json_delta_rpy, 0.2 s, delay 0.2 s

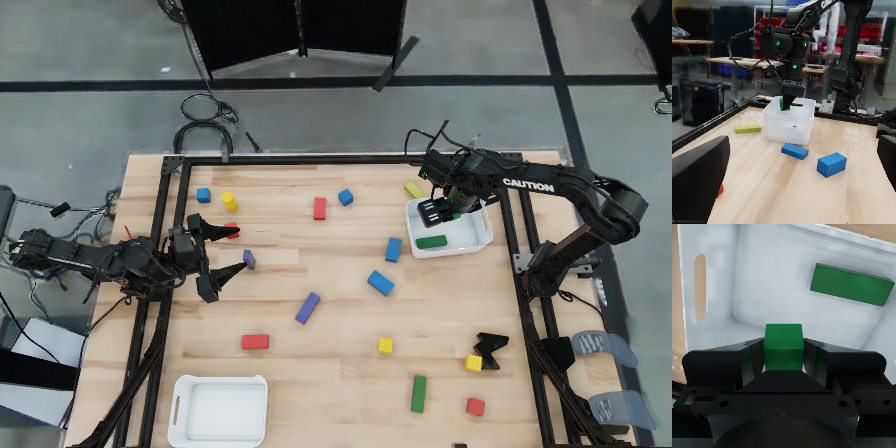R 171 -271 80, 15 -5 -99, -33 94 -10, 30. L 33 221 205, 28 -96 1, -96 -28 7, 79. Camera -314 2 1072, 42 1 -91, 0 -100 -2

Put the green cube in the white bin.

{"right": {"position": {"x": -0.4, "y": -0.9, "z": -13.2}, "rotation": {"roll": -0.2, "pitch": 0.1, "yaw": -0.5}, "grip": 0.16}}
